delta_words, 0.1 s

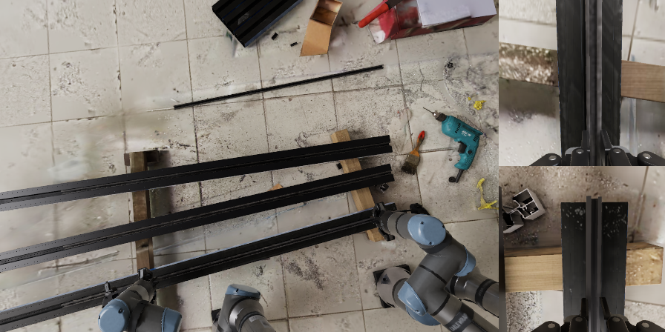R 454 1067 -97, -2 100 0, 26 0 -97, 14. L -334 1048 -309, -1 100 -1, -26 0 97, 14. Camera 1198, 0 100 9, 100 0 0

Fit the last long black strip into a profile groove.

R left 1 down 3 tipaway 0 close 14 L left 1 down 3 tipaway 0 close 14
